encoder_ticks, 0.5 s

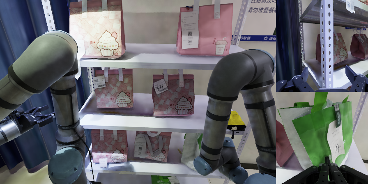R joints -50 -122 -152 -119 -68 194, 422 -285 167, 84 20 -50, 23 -97 -1, 1. L joints 24 -86 -130 -144 49 179, 250 534 517, 91 -42 0, -42 -91 0, 88. Camera -349 10 966, 87 14 -47, 16 -99 0
1475,657,322,694,1276,4252,1,2320,1074,572,405,2601,4089,88

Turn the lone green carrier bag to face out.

1545,639,334,706,1324,4271,0,2320,1074,572,405,2601,4089,88
